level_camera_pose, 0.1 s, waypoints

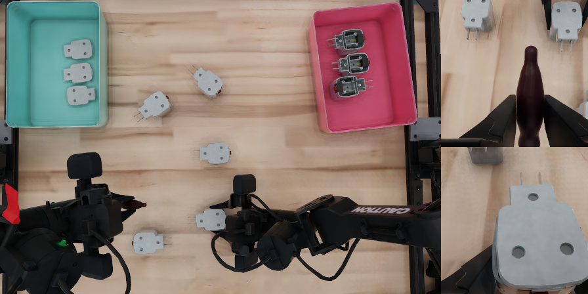R 5 677 -124, -82 57 -2, -2 0 100, 42. L -145 545 -77, 58 81 9, 11 3 -99, 16. Camera 700, 2 100 4, 100 -2 0
R501669219418557498498500600042 L464636231558581509511503401016

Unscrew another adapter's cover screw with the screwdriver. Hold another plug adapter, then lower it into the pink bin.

R501669219418557498498500600035 L458645233534594503502503400009
